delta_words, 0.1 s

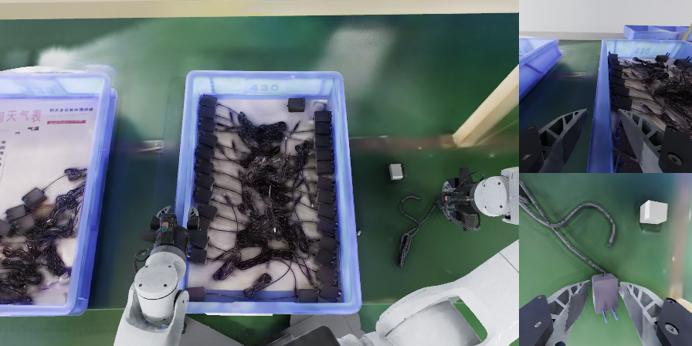R 487 1014 338, -10 96 28, 0 -28 96, 47. L -191 955 295, 0 56 83, 100 0 0, 45. Camera 1036, 0 93 38, 100 0 0

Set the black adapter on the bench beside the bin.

R tipaway 0 open 3 L left 1 up 1 open 4
